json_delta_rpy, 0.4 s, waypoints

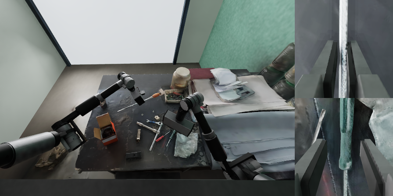R 431 -154 43, 0 0 -100, -53 -85 0, 24. L 669 46 43, 15 -31 -94, -89 -45 0, 6. Base. Head 0 51. Camera 146 1 742, 62 0 -78, 0 -100 0

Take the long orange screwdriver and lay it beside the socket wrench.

{"right": {"position": {"x": -10.7, "y": 4.0, "z": -25.7}, "rotation": {"roll": 0.0, "pitch": -0.1, "yaw": 0.3}, "grip": 0.28}, "left": {"position": {"x": -3.6, "y": 0.2, "z": -26.4}, "rotation": {"roll": 0.2, "pitch": 0.4, "yaw": -0.1}, "grip": 0.00}, "head": {"pan": 0.0, "tilt": -0.1}}
